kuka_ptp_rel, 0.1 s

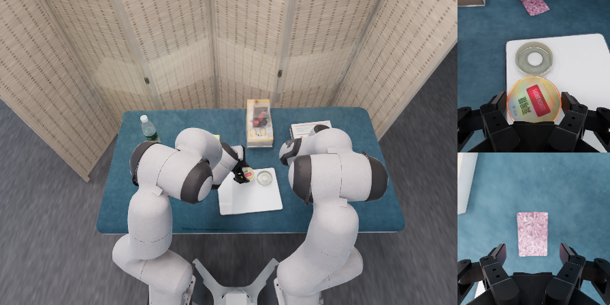R joints 17 15 -23 -142 14 155 0, 469 -314 71, 0 0 -100, -89 -46 0, 72. L joints -24 21 -3 -132 -76 150 86, 459 -46 66, 2 -57 -82, -100 -3 0, 70. Camera -151 2 1240, 52 3 -85, 3 -100 -1

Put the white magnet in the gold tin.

L: PTP_REL {A1 -0.62, A2 0.45, A3 -0.18, A4 0.69, A5 -0.12, A6 0.37, A7 -0.62}
L: GRIP(55.0)
